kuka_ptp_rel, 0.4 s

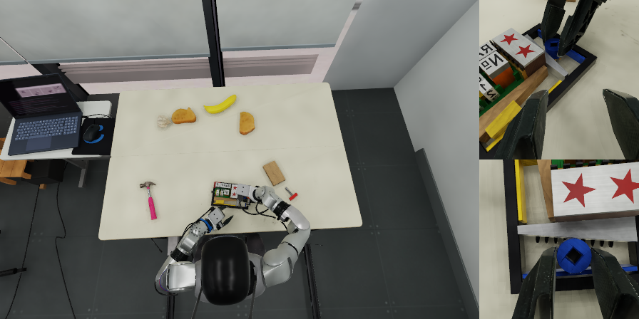R joints -47 -44 54 7 24 38 43, 283 -67 23, 11 54 -83, 96 -27 -4, 26. L joints 0 30 -31 -27 -10 30 -24, 214 6 59, 48 -74 -47, -84 -54 0, 44. Camera 68 -35 1104, 35 -2 -94, -7 -100 0

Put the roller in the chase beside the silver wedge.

R: PTP_REL {A1 -0.47, A2 -0.04, A3 -0.09, A4 0.43, A5 0.02, A6 -0.16, A7 0.51}
R: GRIP(37.9)
L: GRIP(45.2)
